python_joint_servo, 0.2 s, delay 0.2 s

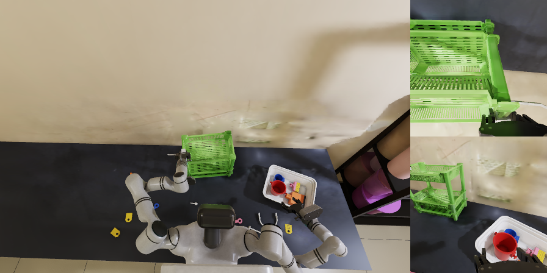R joints -20 100 -24 -99 -91 -106 118, 228 -427 232, 75 29 -60, 38 -93 2, 64. L joints -60 -80 121 117 151 100 -84, 481 172 300, 78 9 -62, -13 99 -2, 34. Camera -126 14 1422, 54 2 -84, 3 -100 -1
right.servo_j([-0.354, 1.746, -0.418, -1.728, -1.584, -1.847, 2.056])
right.gripper.move(0.064)
left.servo_j([-1.052, -1.400, 2.111, 2.042, 2.640, 1.747, -1.465])
left.gripper.move(0.034)

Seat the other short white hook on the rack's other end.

left.servo_j([-1.113, -1.388, 2.051, 2.174, 2.558, 1.919, -1.520])
left.gripper.move(0.035)
